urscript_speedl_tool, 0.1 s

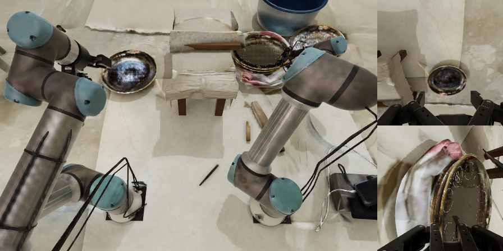R 497 872 895, -41 78 48, -47 -63 62, 27. L -327 562 556, 3 87 50, -100 3 2, 88. Camera 986, -1 87 50, 100 1 0

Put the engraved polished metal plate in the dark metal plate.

speedl(in_tool([0.001, -0.008, -0.041, 0.00, 0.00, 0.00]), a=5) # right
rq_move(174) # right
speedl(in_tool([0.000, 0.000, 0.000, 0.00, 0.00, 0.00]), a=5) # left
rq_move(0) # left
